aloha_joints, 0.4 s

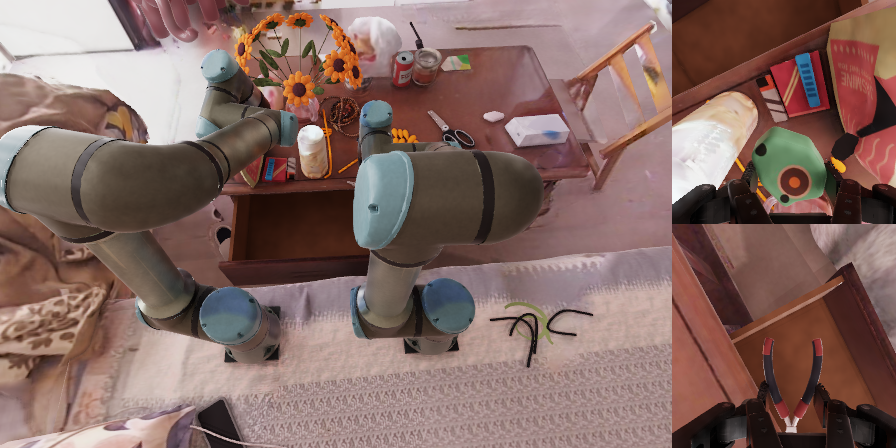R joints 89 -86 130 -135 -90 -62, 413 -107 485, 0 0 -100, -88 48 0, 45. L joints 74 -82 116 -143 -100 7, 567 165 595, 26 -24 -94, 41 90 -11, 62. Camera -191 3 1409, 47 0 -89, -5 -100 -2
[1.297, -1.426, 2.022, -2.502, -1.740, 0.121, 0.71, 1.547, -1.493, 2.277, -2.364, -1.574, -1.081, 0.51]

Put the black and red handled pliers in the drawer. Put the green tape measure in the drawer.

[1.210, -1.642, 2.250, -2.380, -1.580, -0.200, 0.26, 1.606, -1.447, 2.433, -2.568, -1.571, -1.430, 0.05]
